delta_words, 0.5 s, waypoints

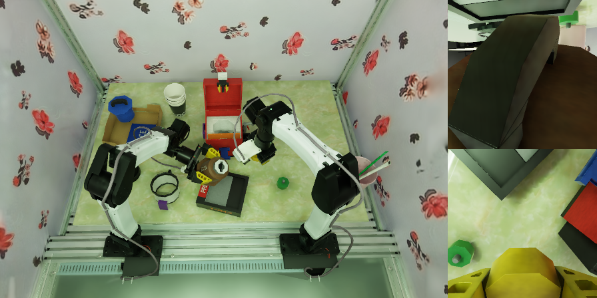R 110 822 441, -10 99 3, -56 -8 82, 44. L -40 829 385, 89 27 -37, 39 -1 92, 78. Camera 985, -1 87 49, 100 1 0

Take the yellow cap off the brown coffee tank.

R right 33 down 78 away 23 tipnear 3 cw 4 tipright 7 close 44 L left 3 down 1 near 2 tipaway 0 close 42
